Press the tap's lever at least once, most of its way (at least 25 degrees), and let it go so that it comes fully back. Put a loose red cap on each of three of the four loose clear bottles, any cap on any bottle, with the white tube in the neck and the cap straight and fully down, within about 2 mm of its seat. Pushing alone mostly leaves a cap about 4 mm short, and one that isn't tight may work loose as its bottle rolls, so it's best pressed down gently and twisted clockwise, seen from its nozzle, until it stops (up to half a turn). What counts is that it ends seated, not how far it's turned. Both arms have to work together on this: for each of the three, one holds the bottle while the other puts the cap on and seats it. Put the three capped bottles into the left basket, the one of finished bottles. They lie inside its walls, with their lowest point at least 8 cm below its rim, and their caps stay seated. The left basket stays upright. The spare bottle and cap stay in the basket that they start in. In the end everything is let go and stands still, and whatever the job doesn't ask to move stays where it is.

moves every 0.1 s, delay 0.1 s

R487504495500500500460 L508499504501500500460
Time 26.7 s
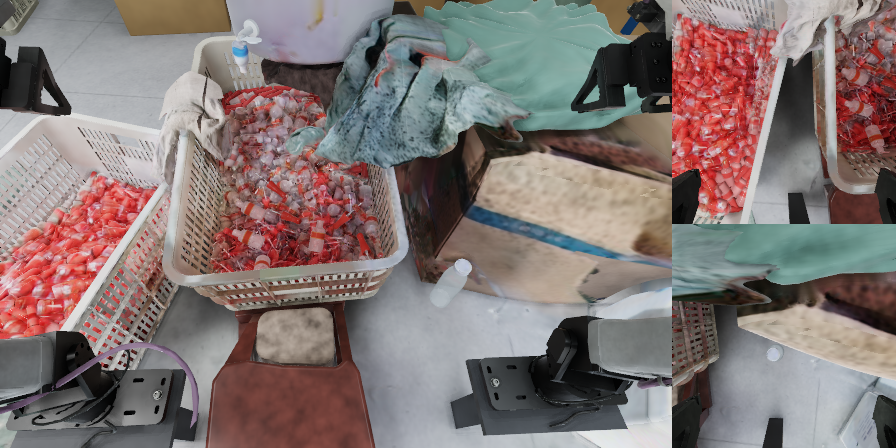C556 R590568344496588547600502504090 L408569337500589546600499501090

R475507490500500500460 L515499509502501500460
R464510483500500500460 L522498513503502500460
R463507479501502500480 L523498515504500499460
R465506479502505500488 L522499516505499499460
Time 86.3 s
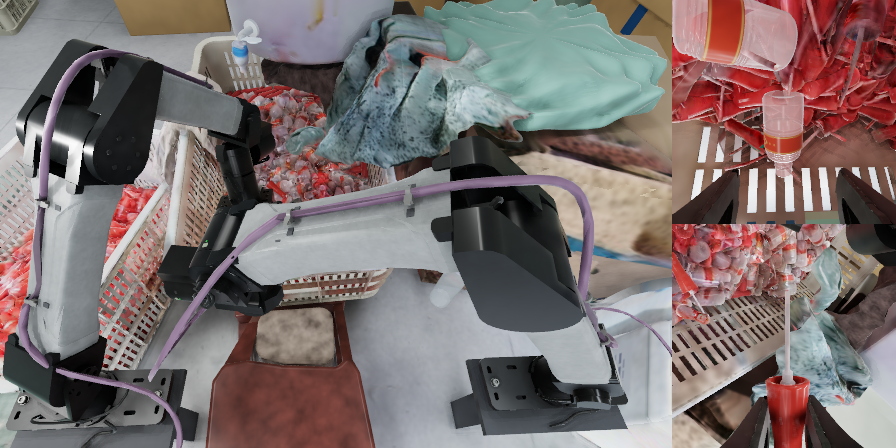C556 R489608332522536591450425542018 L465648340513590458599493516049

L499499497
L499499497
L499499498
hold
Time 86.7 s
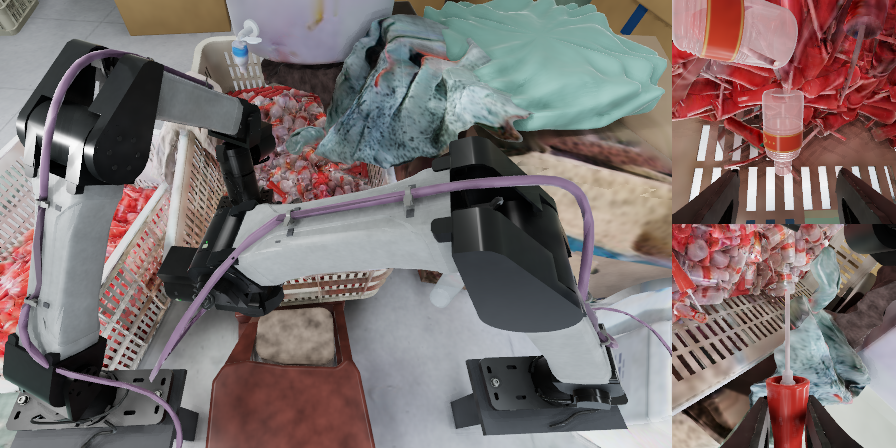C556 R490608332522536591450425542018 L465648339513589457598493516049

hold
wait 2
L501512494
L502521489500502500500
L502523488
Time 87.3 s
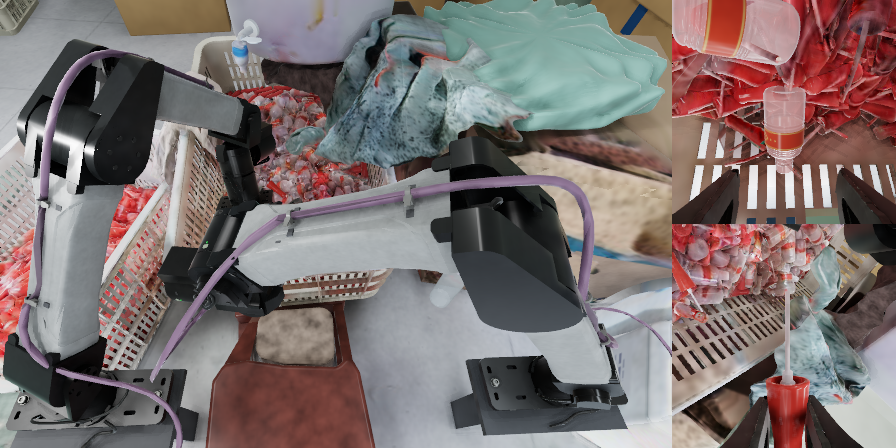C556 R490608332522536591449425542018 L465650338513589456599494515049

L503525489
L503523493503501499500
L503522495503500499500
L503520496503500499500
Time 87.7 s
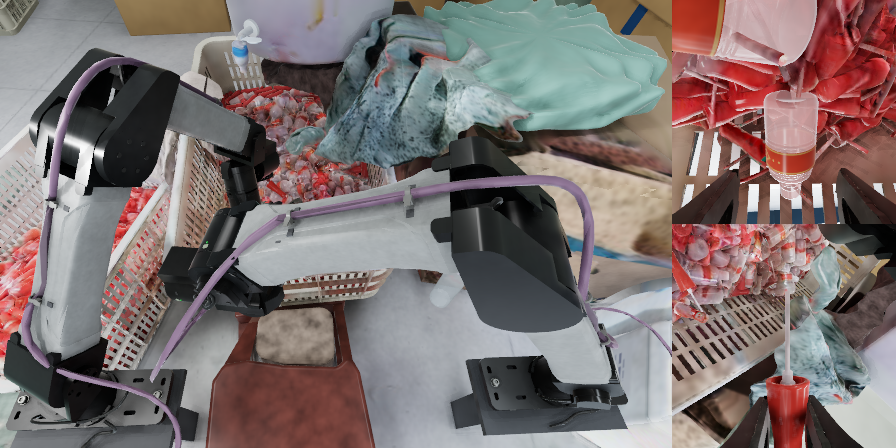C556 R490608332522536591449425542018 L465656333511588454599495513049

L503516498503500499500
L502513499503500499500
L502512499
L502513498
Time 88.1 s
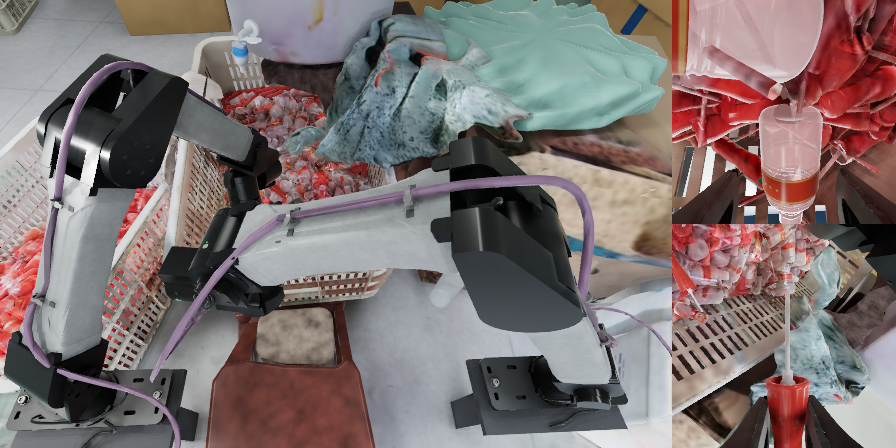C556 R490608332522536591449425542018 L466659332511589455599494513049

L501514496
L501514495
L501511497
L501507499
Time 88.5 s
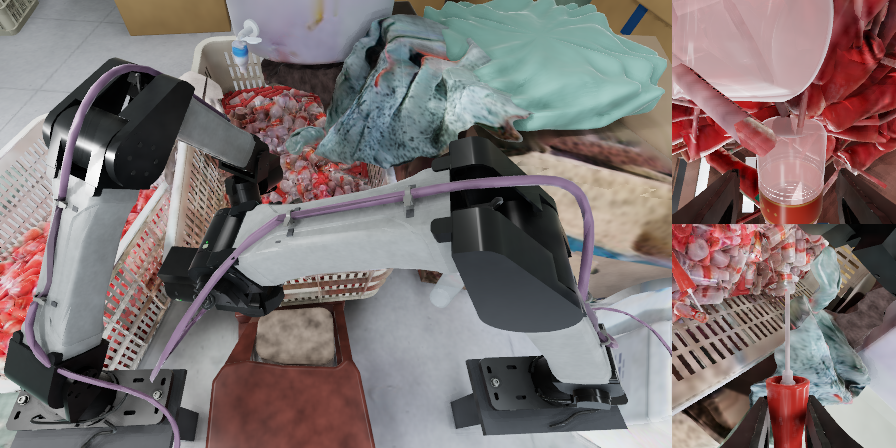C556 R490608332522536591449425542018 L466662331511589455599494513049

L501505500
L500504500
L500504500
L500504499
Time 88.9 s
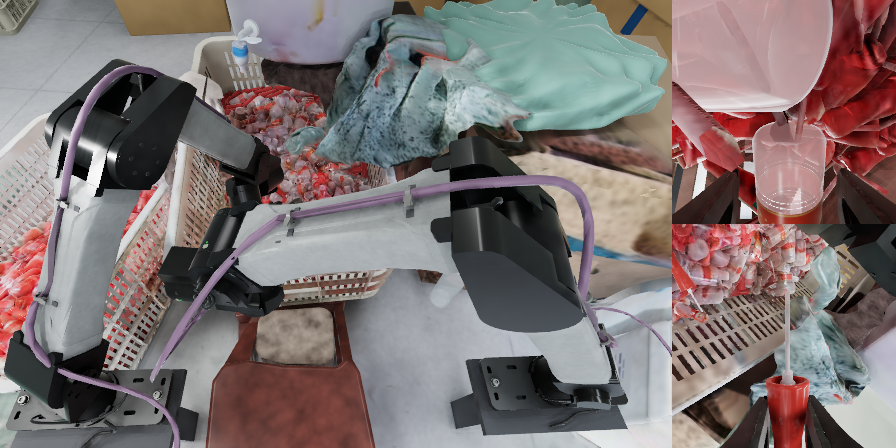C556 R490608332522536591449425542018 L466662331511589456599494513049

L500503499
hold
hold
hold
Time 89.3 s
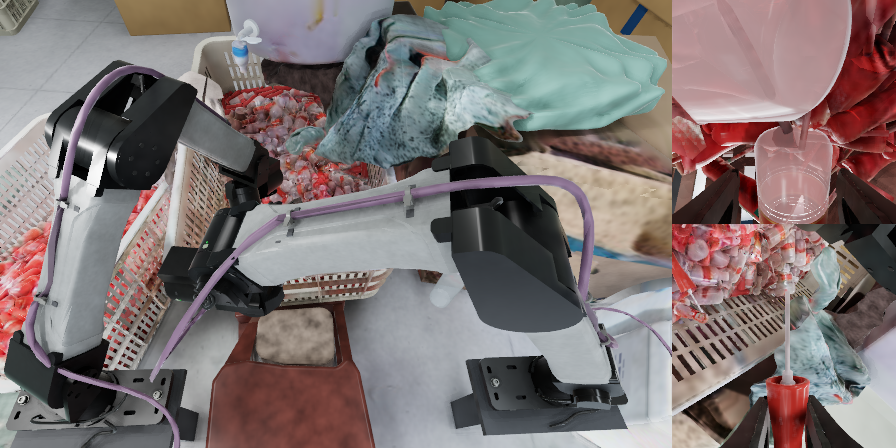C556 R490608332522536591450425542018 L466663331512589456599494513049

hold
hold
hold
R498498497 L500499500500500500460
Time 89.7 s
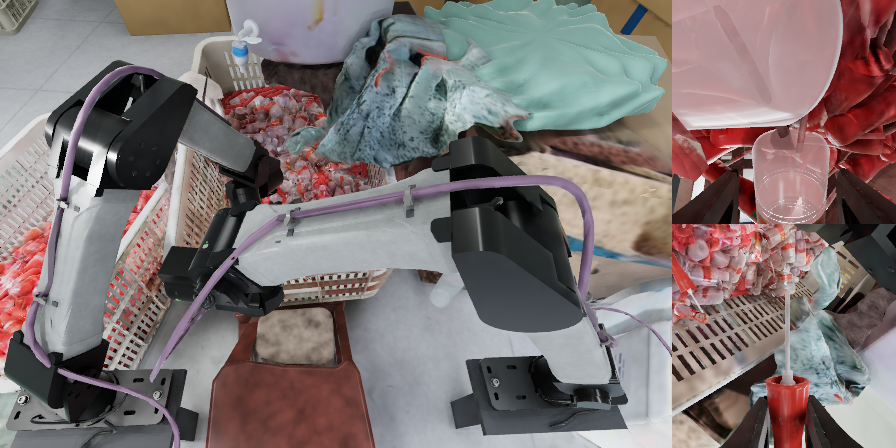C556 R490608332522536591450425542018 L466663331512589456599494513049

R495496494499500498490 L500499500500500500460
R492495492 L500499500500500500468
R488494491500500497490 L500499500500500500471
R492502492500500496490 L498488506500500500471
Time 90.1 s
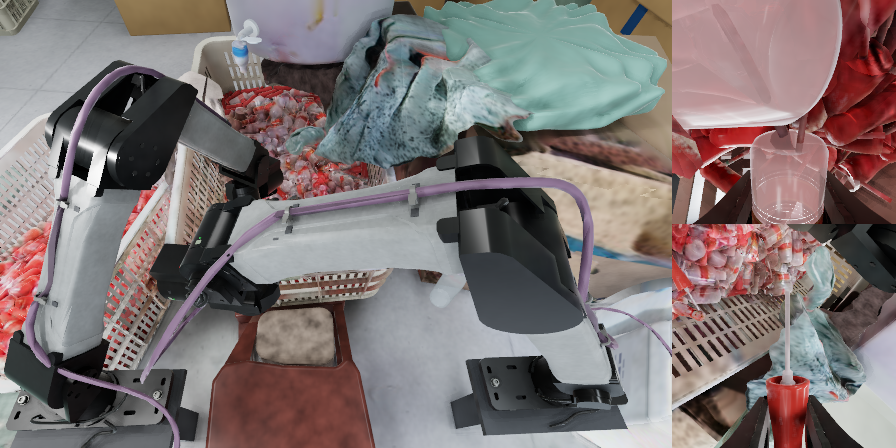C556 R487604331521537591451424542018 L466663331512589456599493513029

R498509495500500495490 L496476512500500500471
R502510497500501495490 L496465515498493500490
R501509499500501496490 L496457518498487500490
R501509499500500496490 L495453515496481500490
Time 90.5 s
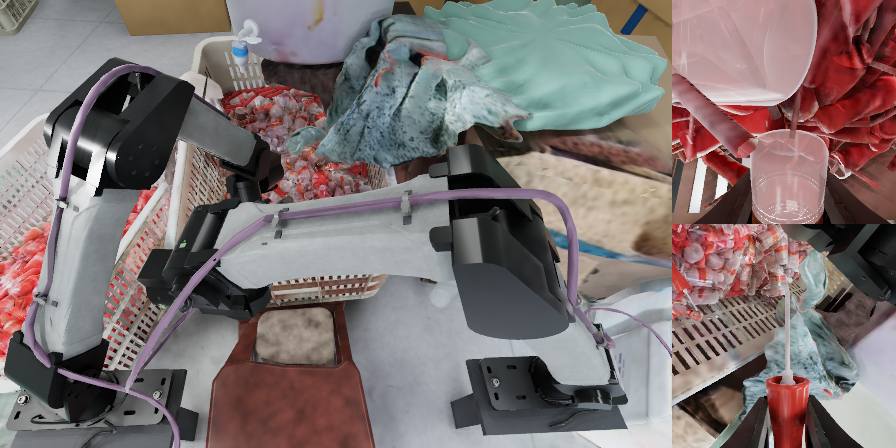C556 R487604330522536591449425542018 L466659333513589455598494517029

R499509499500500497490 L496452512495477500490
R499507499 L499454509493476500490
R499504499 L501457506493475500490
L502459505493474500490
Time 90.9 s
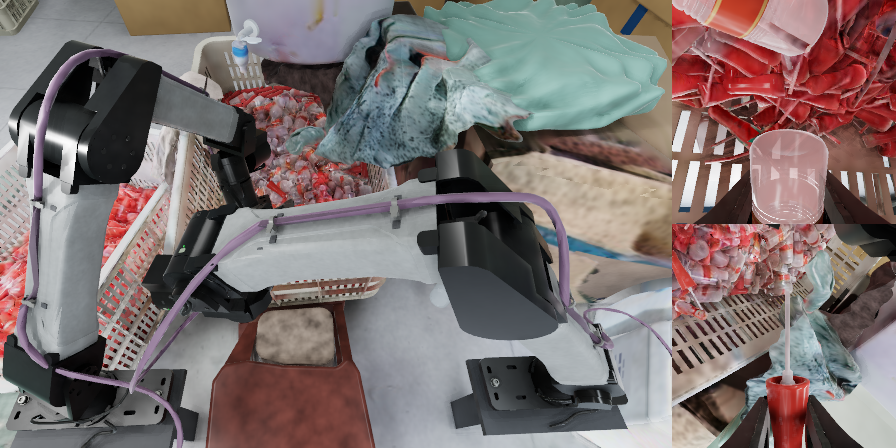C556 R487607330523536590447427543018 L466648337522586455592496538029

R499498500 L503459505493474500490
R499498500 L504460505493473500490
L504463504493475500490
L503470504495480500490
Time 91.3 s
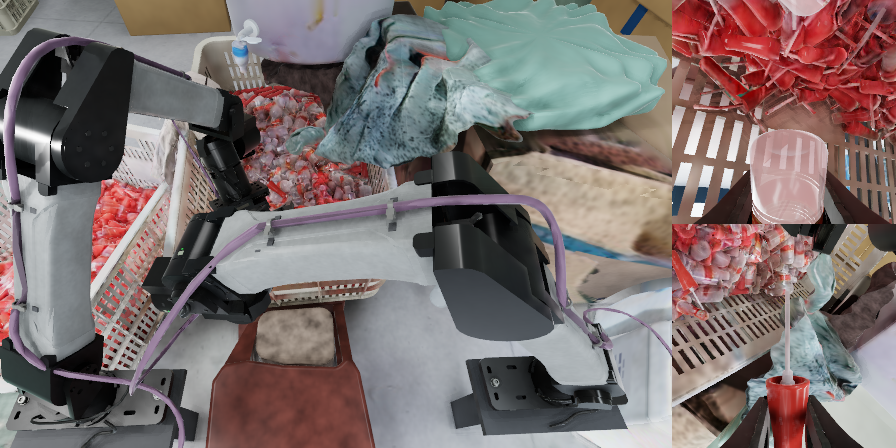C556 R487607329523536590447427543018 L467640337532584456581500559029

L502473504495482499490
L501476503496484499490
L500477503496485499490
L500478502496486499490
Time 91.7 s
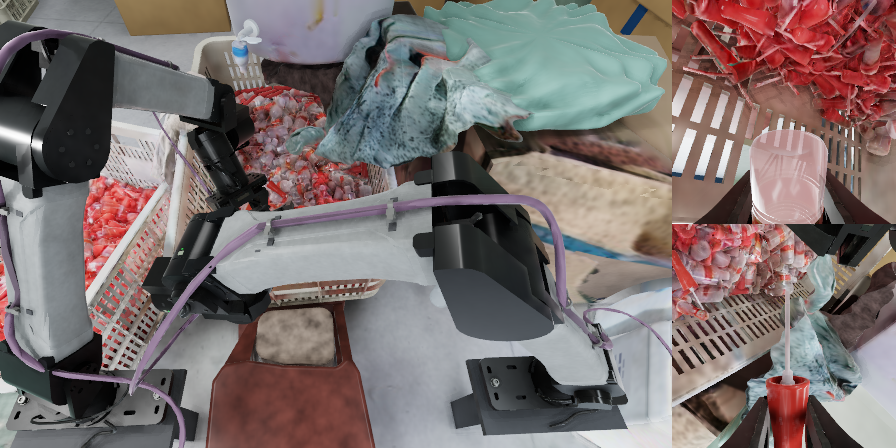C556 R487607329523536590447427543018 L468635338539582458571502570029

L499482501497490499490
L498483500497490500490
L498482500497490500490
L498480501497489499490
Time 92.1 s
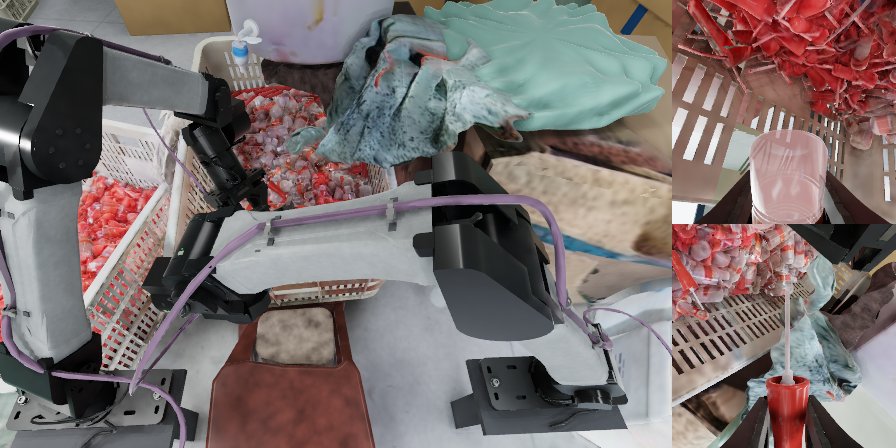C556 R487607329523536590447427543018 L469633338542581459565505576029

L498482502498491499490
L497486501499493499490
L497489500499496499490
L497490500499497499490
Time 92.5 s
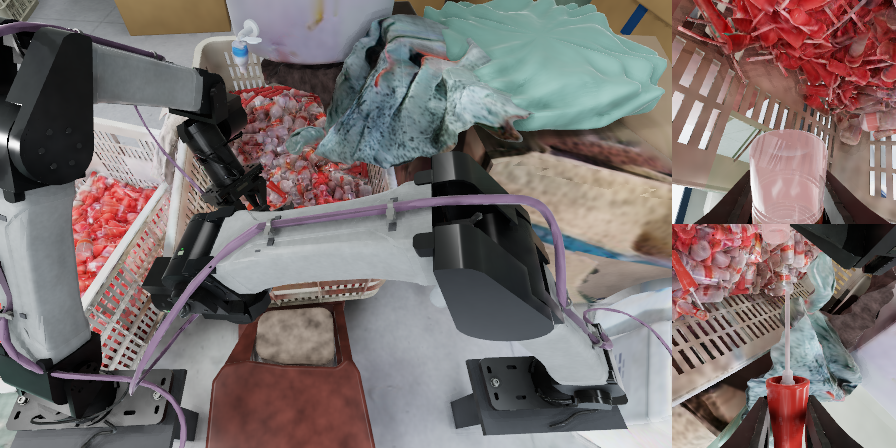C556 R487607329523536590447427543018 L469631339544580460560506580029

L497489501
L497490501
L498490501
L499493501
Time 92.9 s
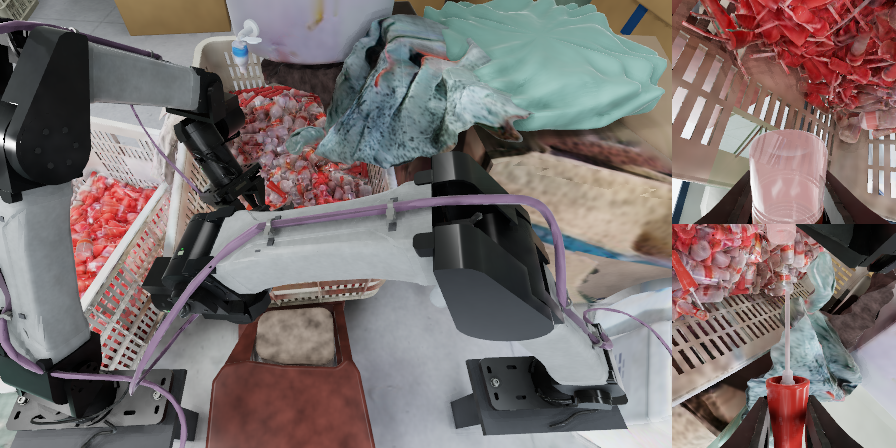C556 R487607329523536590447427543018 L468629339546580461559506581029

L500496500
hold
hold
hold
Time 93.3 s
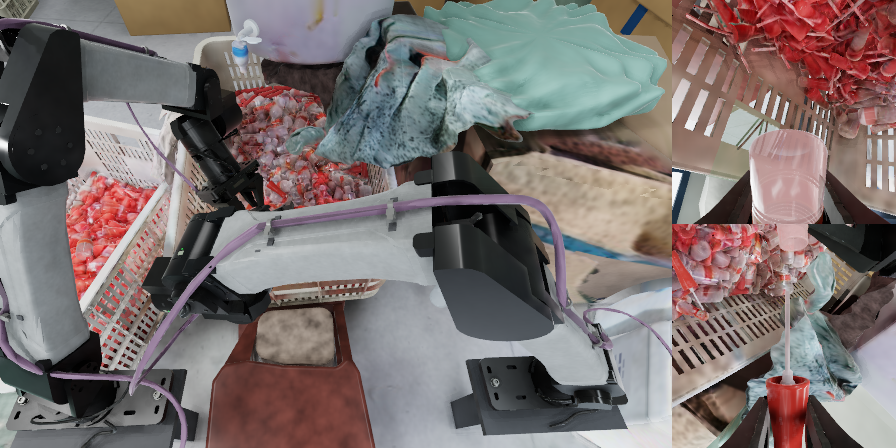C556 R487606329523536590448426543018 L468628339546580461558506581029

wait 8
R499498501500500498490 L502499500
R498497502499501497490 L503497499
R497496503499501496490 L505495498
R499500503498501493490 L506493496
R503507503497501491490 L507492496
R505511502497501491490 L508491495
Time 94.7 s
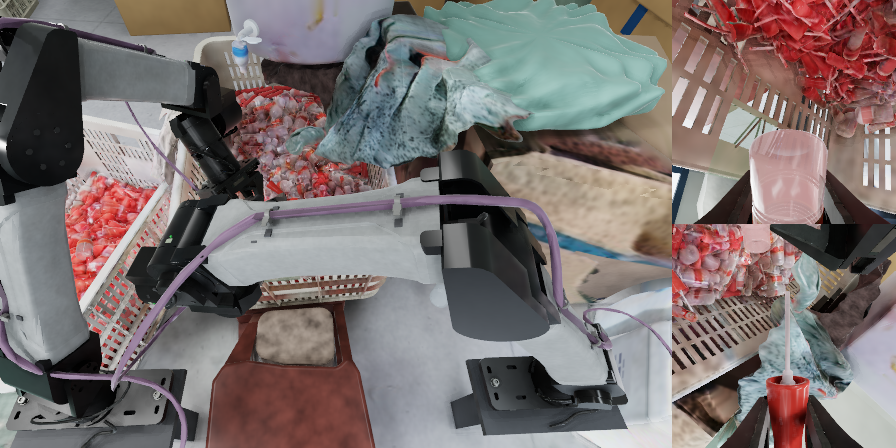C556 R484602330522536591449425542018 L468627339546580462558505582029

R505511501498501492490 L509491493
R504510501498501494490 L508493493
R504510501498501494490 L506495494
R504510501498501495490 L505497495
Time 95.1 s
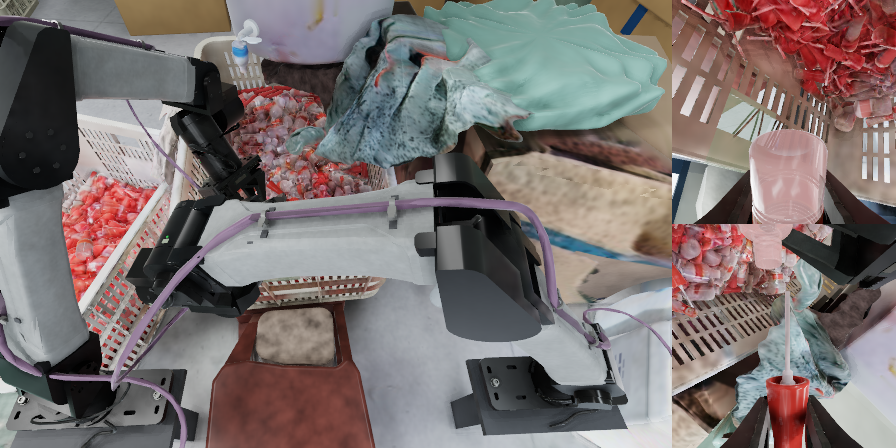C556 R485603330523536590447427543018 L470625338547580462558505582029

R503509501498501496490 L504498496
R502507501498501497490 L504498496
R502503501 L504498496
R501502500 L504498497
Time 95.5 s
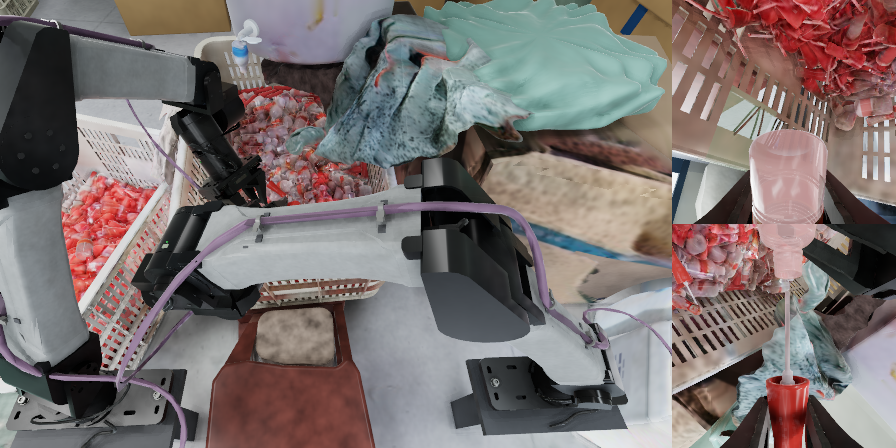C556 R485605330525536590444430544018 L470625338546580462558506581029

R501501500 L502499498
hold
hold
hold
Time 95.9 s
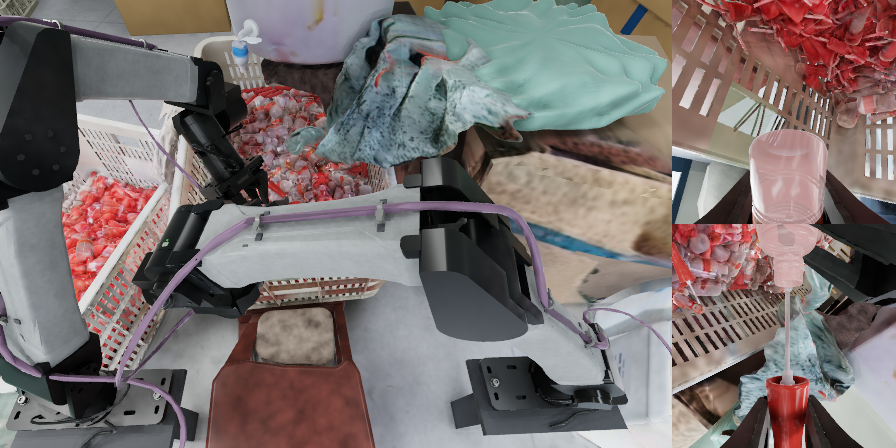C556 R485605330525537589444430545018 L471625337546580461558506581029

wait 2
R501497500
R503495499
R505492499500500499490 L501499499
R506490499 L501498498
R506490499 L503496498
R505491499 L504495496
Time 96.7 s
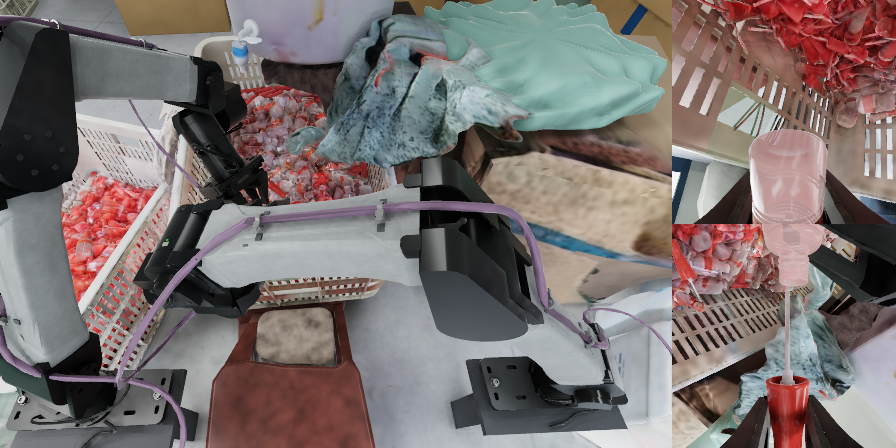C556 R486605330526537589443431545018 L471624337546580462558505581029

R504491499 L505495496
R504491499 L505495496
R504491499 L503496497
R503492499 L502497498
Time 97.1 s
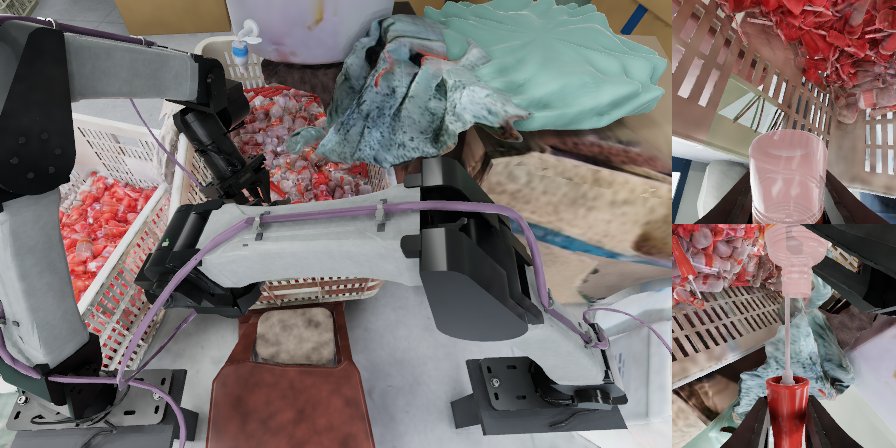C556 R486605330526537589442432545018 L472623336546580462558505581029

R503493500 L502498498
R502495500
hold
hold
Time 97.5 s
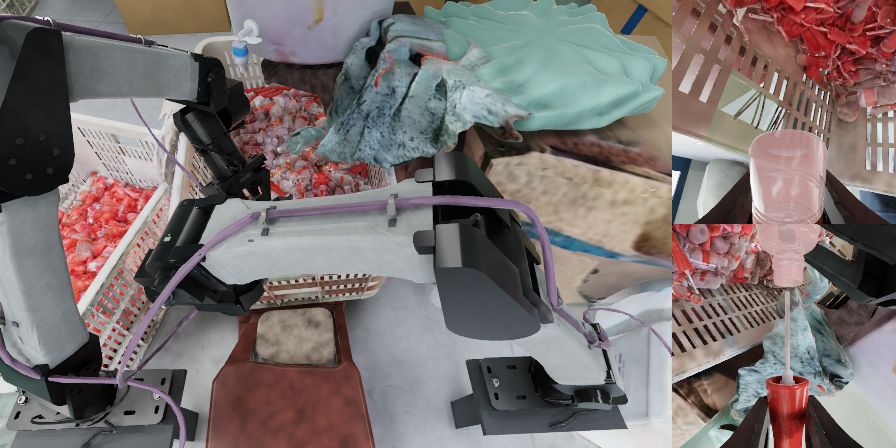C556 R487602330526537589443431545018 L472622336546580461558506581029

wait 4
L501498499
L502497498
L503495497
L504494497
L504493497
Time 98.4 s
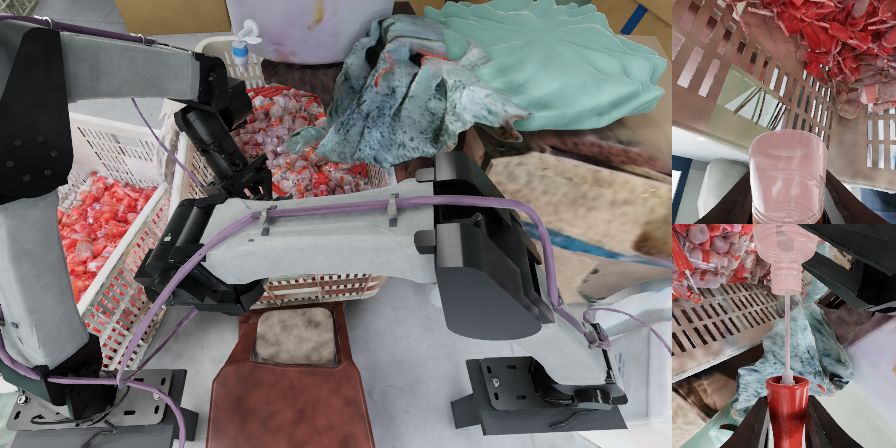C556 R487602330526537589443431545018 L474621335546580461558505581029

L505493497
R495506502 L504494498
R491510505 L502496500
R488515507 L501498501
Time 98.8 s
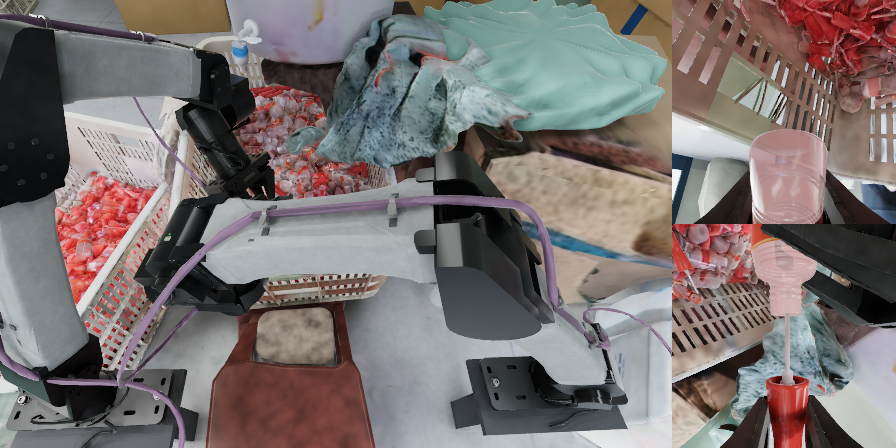C556 R487602330526537589443431545018 L475619334546580461558506581029

R485518508
R487520506
R487519506
R488516505
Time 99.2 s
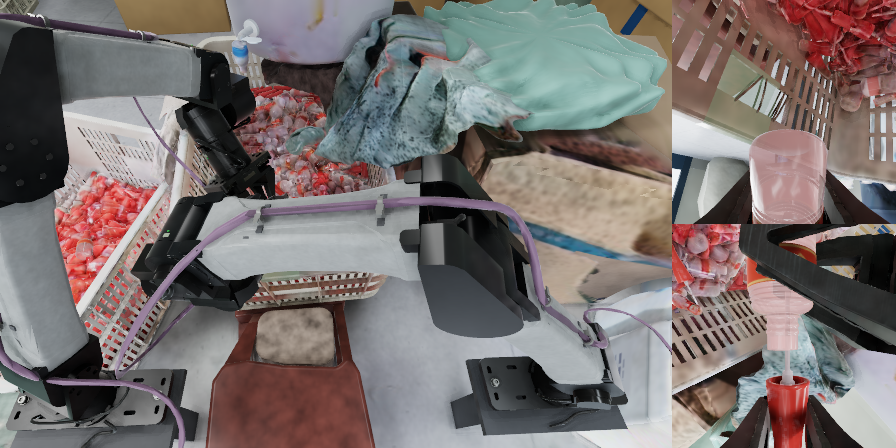C556 R485606332526537589444431545018 L475619334546580461558506581029

R488515505
R489515504
R489516504
R489516505
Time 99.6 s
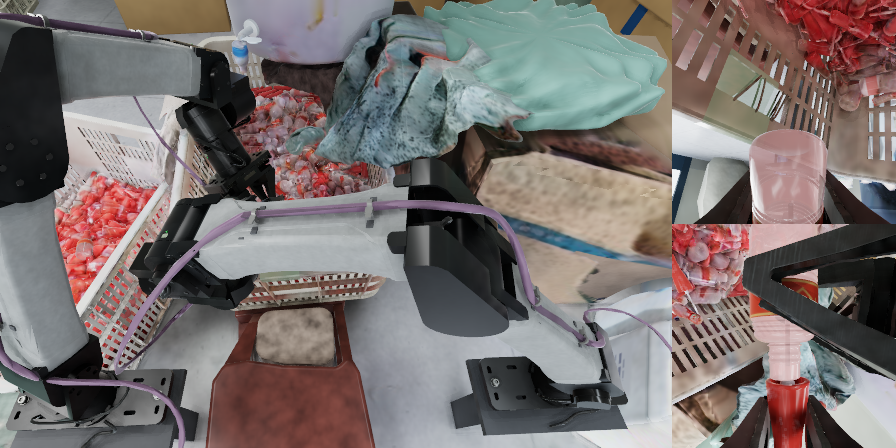C556 R483608333526538589444431546018 L475619334546580462558505581029

R491515504
R493512503
R494510502
R494509502
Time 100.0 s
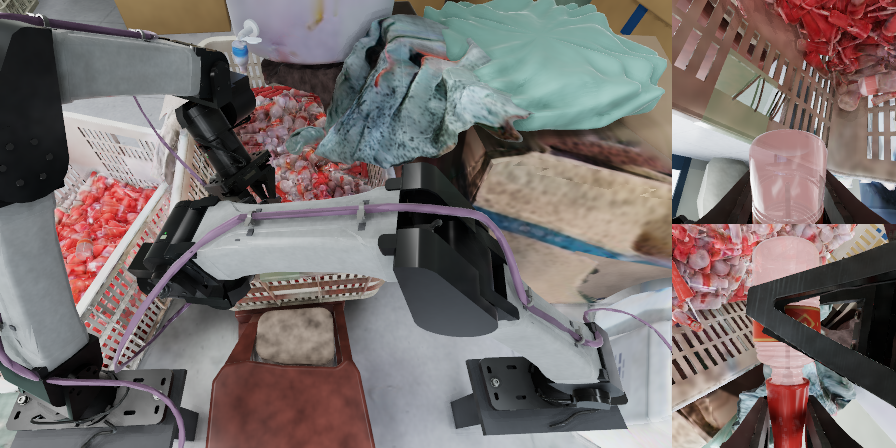C556 R482609334526538589444431546018 L475619335546580462558505581029

R495509502
R495509502
R496507501
R497506501
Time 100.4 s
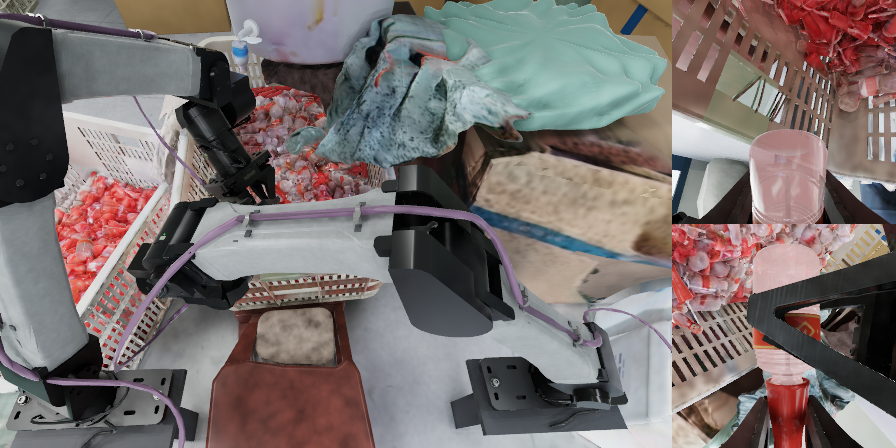C556 R481610334526537589444431545018 L475619335546580462558506581029

R498506500
R499505500
R500504499
R500504499
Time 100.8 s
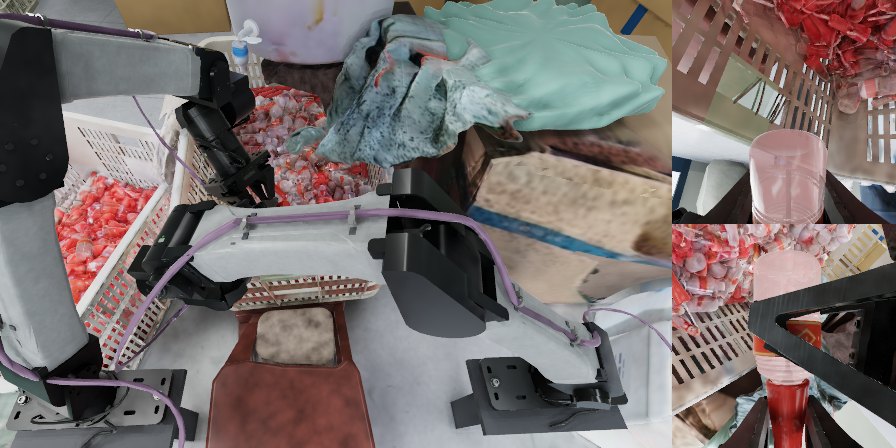C556 R481610334526536590443431544018 L475619335546580462558506581029

R500504499
R500503499
R500503499
R500503499
R500503499
R500503499
R500503499
R500502500499500500531
R500501499499500500531
R500500500496497501525
R500494501495493503500 L499501498
R499491501491488507500 L499501497
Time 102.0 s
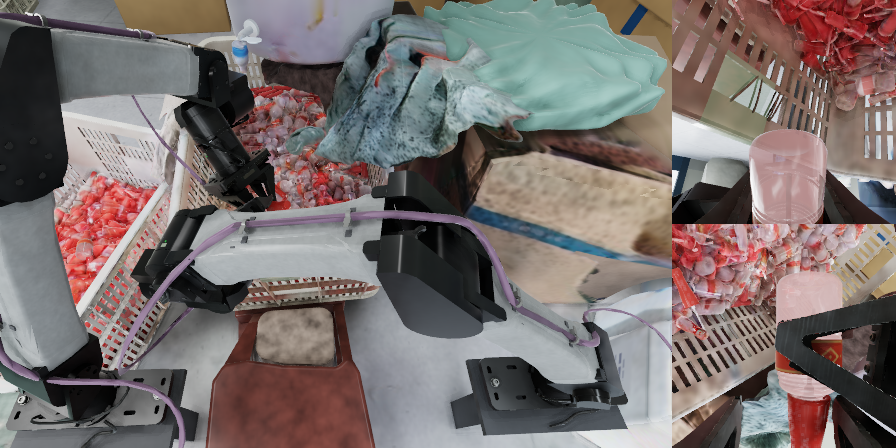C556 R481614334525537590440433544047 L475619335547580463558504581029

R496484501487485512500 L499500497
R493484502485483513500 L496501499
R490486502484482513500 L494502500
R488486502485481513500 L494502502
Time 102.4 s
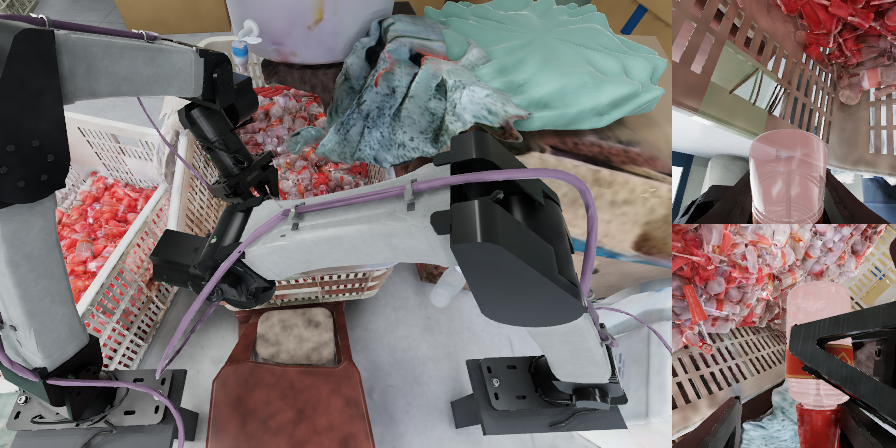C556 R483614334510551586439435546047 L477618334548579461559505581029

R488486501485480513500 L494503502
R489485499485479514500 L495503502
R490485498485479513500 L496502502
R490485497485478513500 L497502502
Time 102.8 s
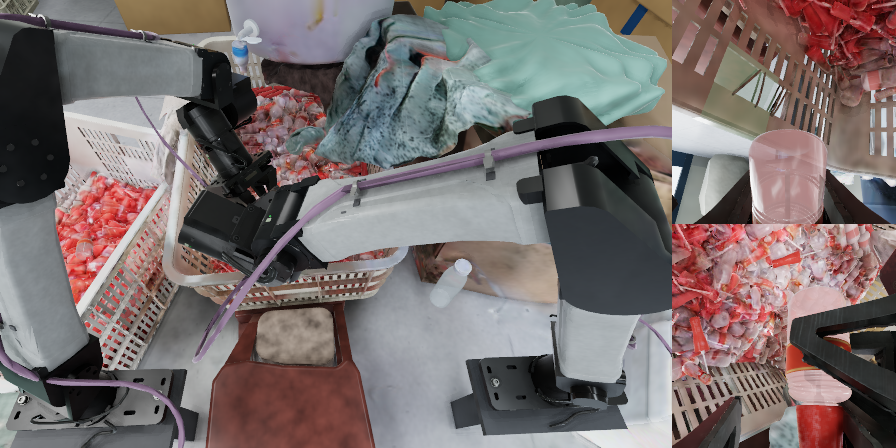C556 R482615334490564576438436546047 L476619334547579460559506581029

R490484496485478513500 L498502502
R492484495486478513500 L499501502
R492483494486478513500
R493483493486478513500
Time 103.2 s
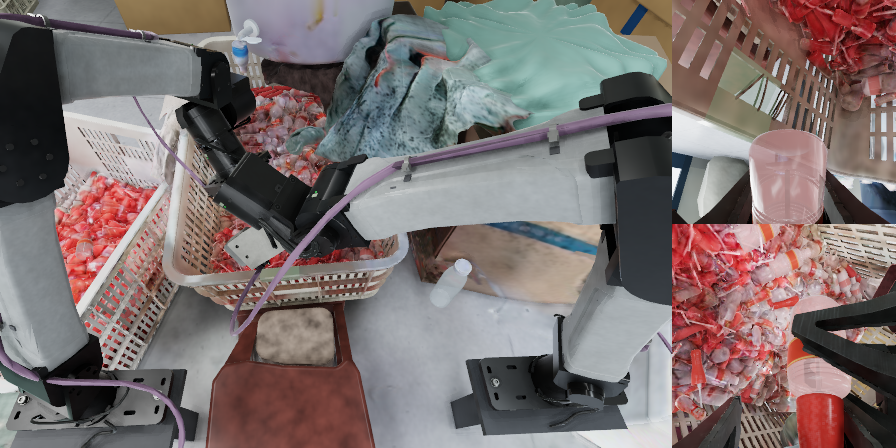C556 R481616335471573562436437545047 L475619334546580461558507581029

R493483493486478513500
R494482492486479514500 L502500501
R494482492486479514500 L503500500
R494482492491484511500 L503499500
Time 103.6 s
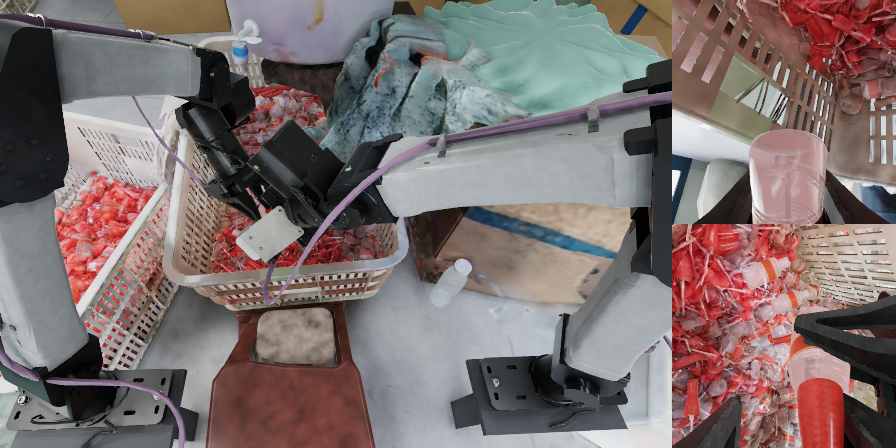C556 R481616335455578544435438543047 L474619334545580461558507581029

R495481491495489509500 L503499500
R495481492499493507500 L503499499
R496481493500495506500 L503499499
R497481493500496505500 L502499500
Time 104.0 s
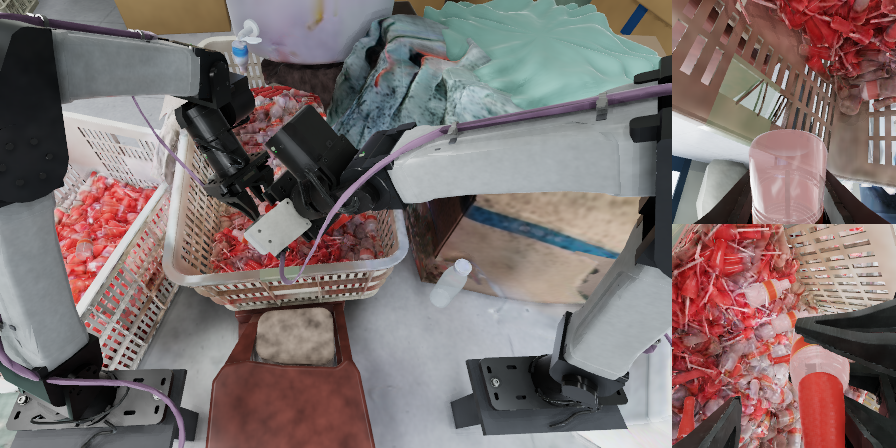C556 R481616335450578537434438543047 L474619334545581461558507581029

R497481493501496505500 L503498500
R497481494501497505500 L502499501
R497484496501498504500
R498490500 L500501502
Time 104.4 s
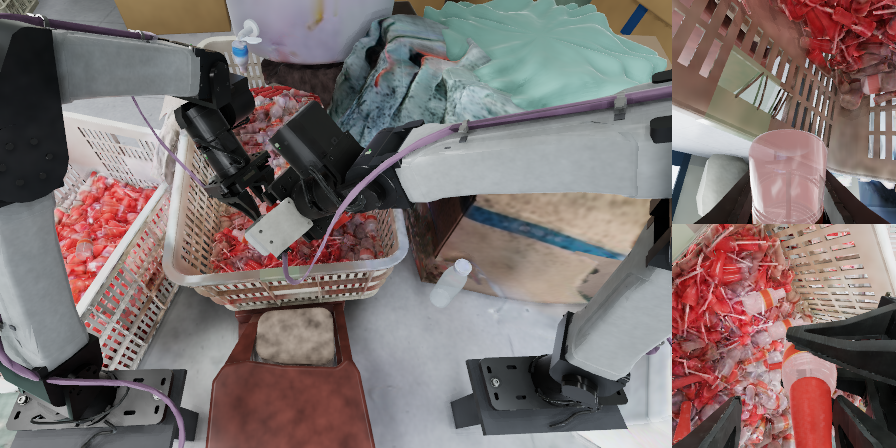C556 R480612333445576534435436540047 L475619334547579461557506582029

R500497502 L499502502
R500499503 L499501502
R500499503 L499501502
R500499503 L499501501
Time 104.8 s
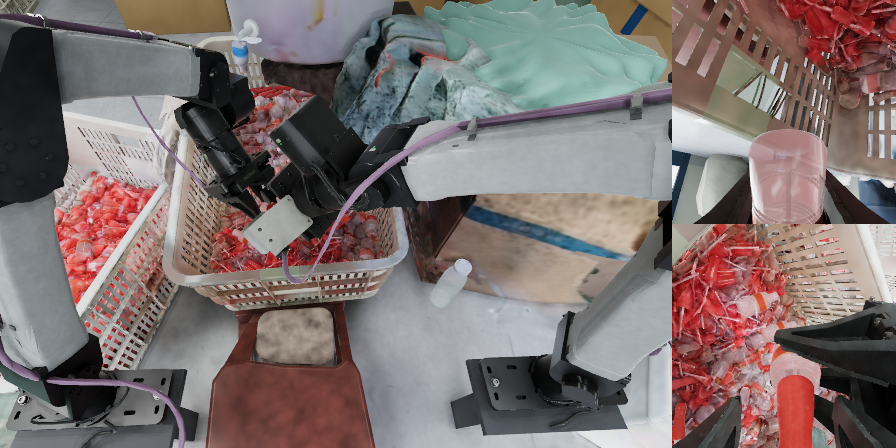C556 R480612333445576534435435540047 L475619334547579461558506582029

R500499503 L499501501
R500499503 L499501501
R500499503 L498501501
R500499502 L498501501
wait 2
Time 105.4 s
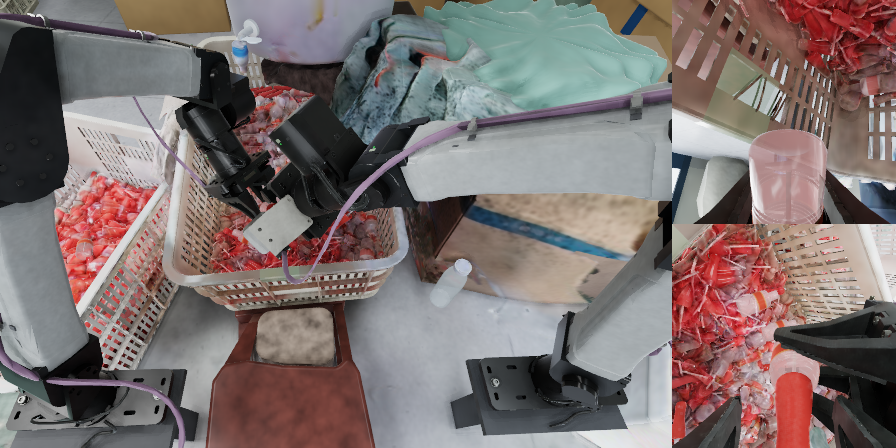C556 R480612333445576535435435540047 L475619334546580461558506581029

hold
hold
hold
hold
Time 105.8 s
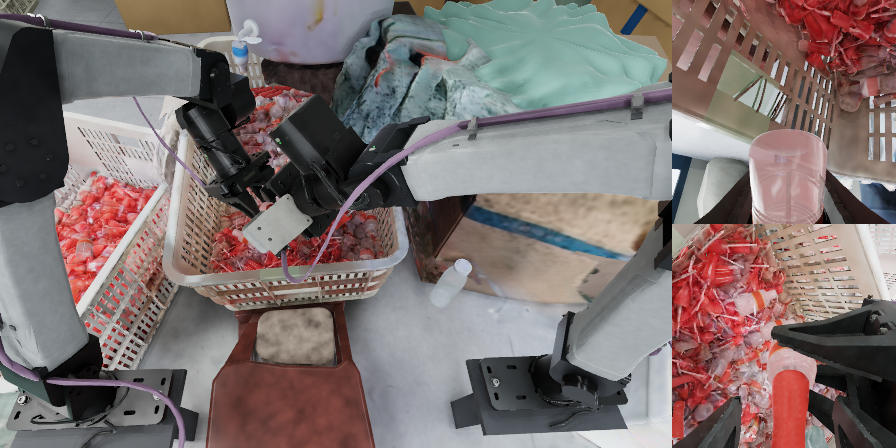C556 R480611333445576535435435540047 L475619334546580461558506581029

hold
hold
R497502498499500499476
R494502496499500499476
R494502496499500499487
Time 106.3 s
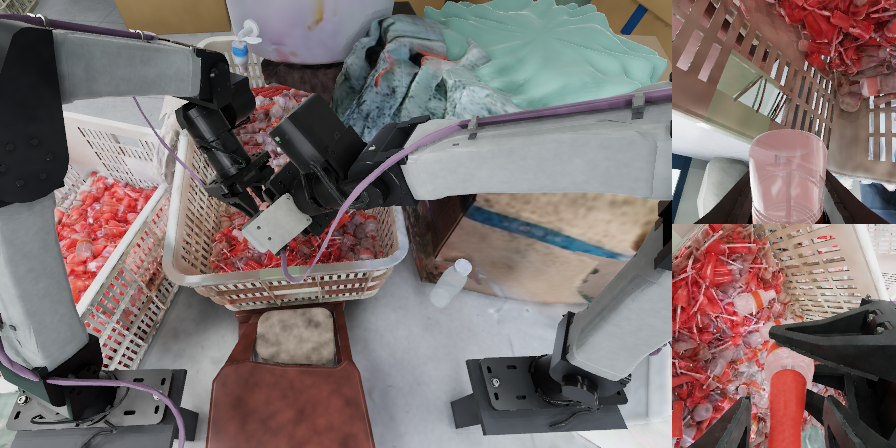C556 R479610333445575535436434539024 L475619334546580461558506581029

R496506496499500498485
R497506498499501499485
R496504499499501500491
R496504499499500500492
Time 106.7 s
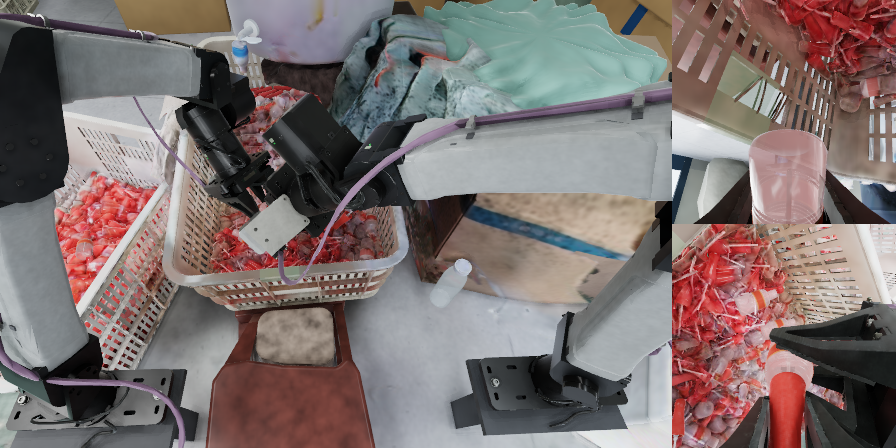C556 R479611333447577536434436540018 L475619334546580461558506581029

R496504499499500500492
R496503499499500501492
R495505500 L502498500
R494507501 L502498499
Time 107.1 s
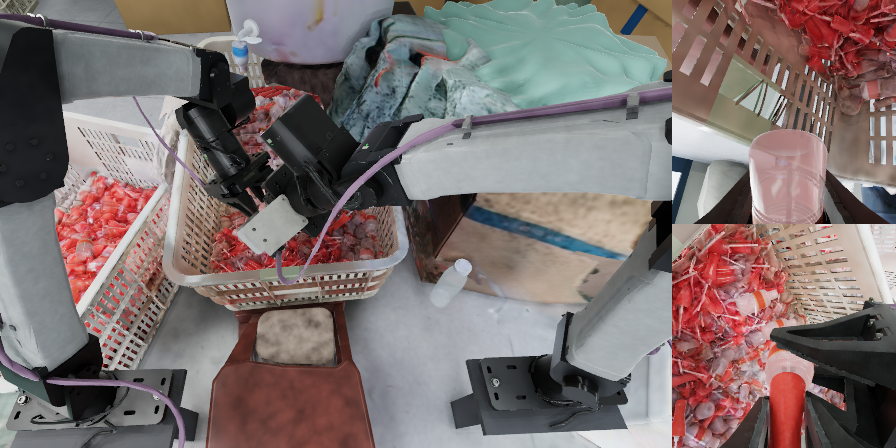C556 R479611333447577536435436541018 L474620334545581462558506581029

R493509502 L503498499
R493510503 L504498499
R494510502 L505497498
R495509501489513507490 L506496497498500497490
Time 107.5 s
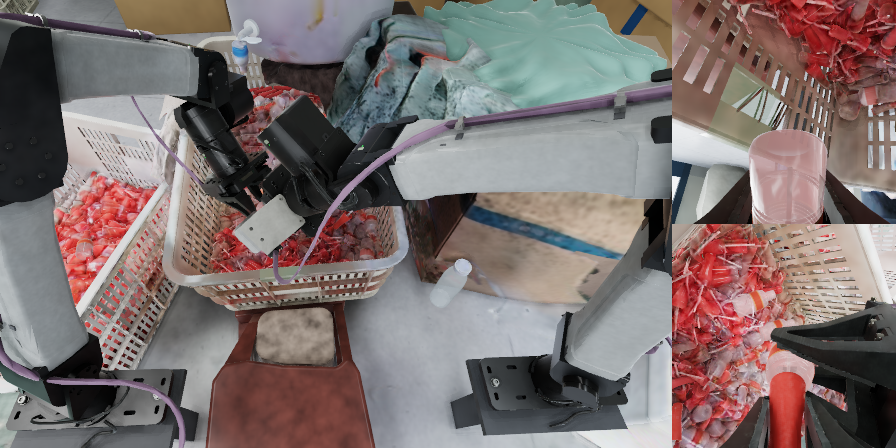C556 R477612334447577536435436540018 L473620335543582463558506581029

R496509500479527513490 L508496496498500497490
R497508500471539519490 L509495495498500497490
R497508500466546522490 L509495495497499497490
R497508500463550524490 L509495495497498497490
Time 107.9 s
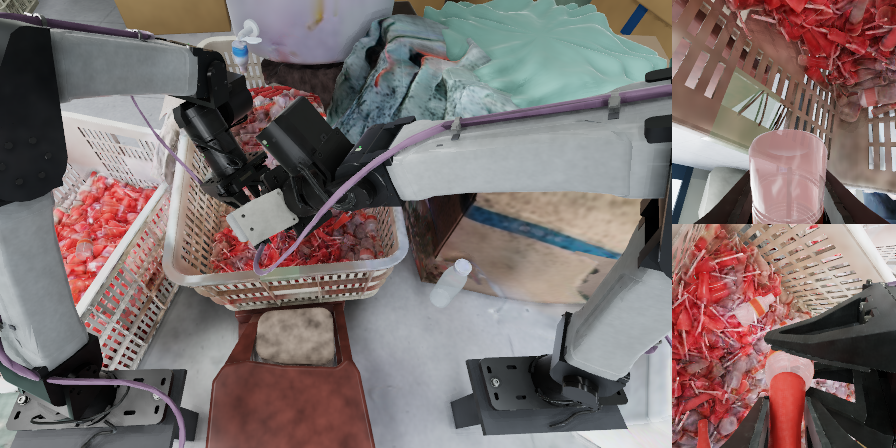C556 R477612333446576536458439567018 L472620336543582463559505580029

R500500500500500500490 L509495495497498497490
R500500500500500500490 L511495498498498496490
R500500500503496498490 L512495499498498495490
L510495497497498496490
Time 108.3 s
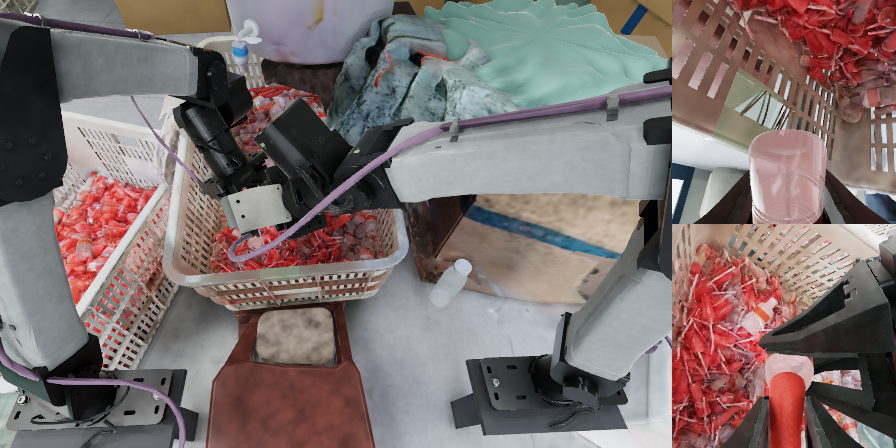C556 R477612333447576537467441574018 L472620335543582463559506580029

L509495496497498497490
R498500499 L508495496498499497490
R498500499 L508496496498499497490
R499499497499498501517 L508496496498499497490
